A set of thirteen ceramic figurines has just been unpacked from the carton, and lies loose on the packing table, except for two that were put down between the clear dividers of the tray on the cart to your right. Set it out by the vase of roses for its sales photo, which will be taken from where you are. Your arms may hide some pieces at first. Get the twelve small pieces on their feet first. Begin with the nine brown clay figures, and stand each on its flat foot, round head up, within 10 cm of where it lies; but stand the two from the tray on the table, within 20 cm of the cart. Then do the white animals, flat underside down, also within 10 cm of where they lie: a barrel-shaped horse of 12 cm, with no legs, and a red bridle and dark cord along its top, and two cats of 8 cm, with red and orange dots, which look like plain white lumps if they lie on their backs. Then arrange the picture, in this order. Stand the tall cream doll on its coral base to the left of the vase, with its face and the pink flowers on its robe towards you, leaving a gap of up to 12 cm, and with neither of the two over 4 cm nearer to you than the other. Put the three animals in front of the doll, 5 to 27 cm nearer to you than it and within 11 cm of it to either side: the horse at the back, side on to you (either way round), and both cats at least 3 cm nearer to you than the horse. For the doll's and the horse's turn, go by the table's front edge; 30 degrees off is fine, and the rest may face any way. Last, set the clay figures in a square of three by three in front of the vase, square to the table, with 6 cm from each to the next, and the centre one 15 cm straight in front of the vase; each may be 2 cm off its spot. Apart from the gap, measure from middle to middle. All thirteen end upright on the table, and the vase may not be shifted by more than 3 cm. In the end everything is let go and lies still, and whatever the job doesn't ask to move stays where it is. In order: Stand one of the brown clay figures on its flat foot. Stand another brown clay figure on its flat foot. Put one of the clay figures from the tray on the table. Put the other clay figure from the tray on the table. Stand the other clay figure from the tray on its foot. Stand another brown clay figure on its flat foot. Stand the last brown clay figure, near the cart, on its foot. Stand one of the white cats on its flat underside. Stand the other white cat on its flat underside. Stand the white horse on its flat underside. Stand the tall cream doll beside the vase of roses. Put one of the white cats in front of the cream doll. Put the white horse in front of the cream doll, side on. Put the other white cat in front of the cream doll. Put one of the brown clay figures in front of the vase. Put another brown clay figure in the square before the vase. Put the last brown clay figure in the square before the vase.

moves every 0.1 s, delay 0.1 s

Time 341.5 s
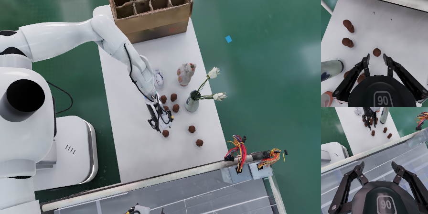C576 R493749217520586548598487483095e424668163 L507813300526586456413501450050e444699377

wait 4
L500506497500501500505
L502512494500501500505
L504514491
L506511491
L504509492
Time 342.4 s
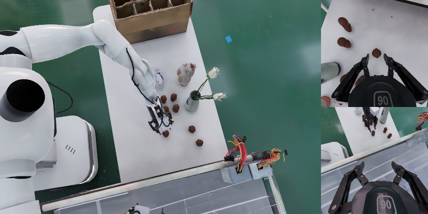C576 R493749217520586548598487483095e424668163 L507819298525587457413501451054e444702373

L504507494
L504505495
L504504496
L504504495
L503505495
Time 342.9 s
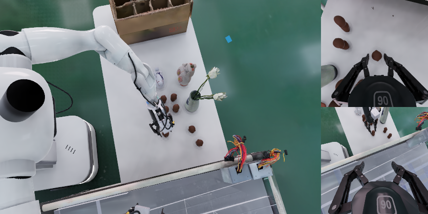C576 R493749217520586548598487483095e424668163 L508823296525587457413501451054e445705370

L503504495
L502501497
L503499498
L502498499
L502498499
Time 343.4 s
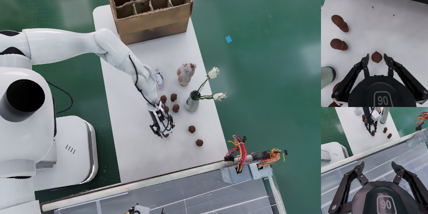C576 R493749217520586548598487483095e424668163 L509824295525587457413500451054e445706368

L502499499
L502499500
hold
L500499499500500500460
L500499499500500500460
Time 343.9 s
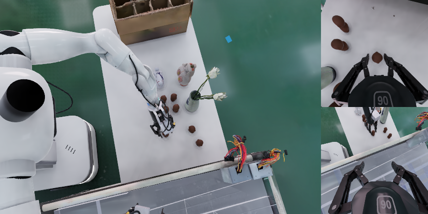C576 R493749217520586548598487483095e424668163 L509824295525586456413500451044e445706368

L500500500500500500460
L501500501500500500465
L501500501500500500465
L500500500500499500465
L500496499
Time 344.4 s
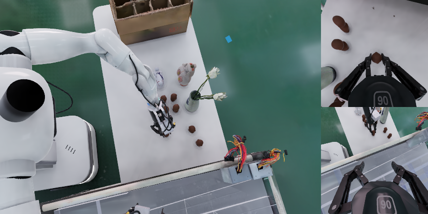C576 R493749217520586548598487483095e424668163 L509824294525586456413500450036e445705368

L500493501
L501487503
L500484502
L500490502
L500498502
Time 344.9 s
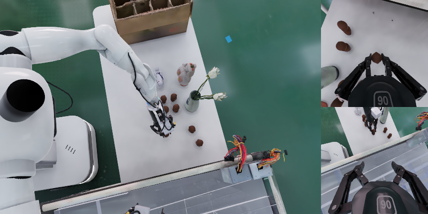C576 R493749217520586548598487483095e424668163 L509818294525586456413500450036e446703370

L499502503
L499501502
L499501502
L499501502
hold
hold
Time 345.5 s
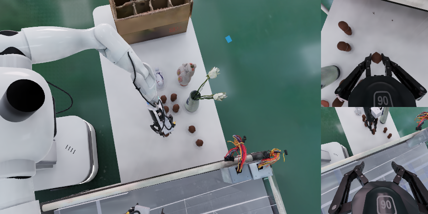C576 R493749217520586548598487483095e424668163 L509818295525586457413500450036e445702372

hold
L496498506
L492496511
L488496520500501500490
L486496524
L485499525
L486501520
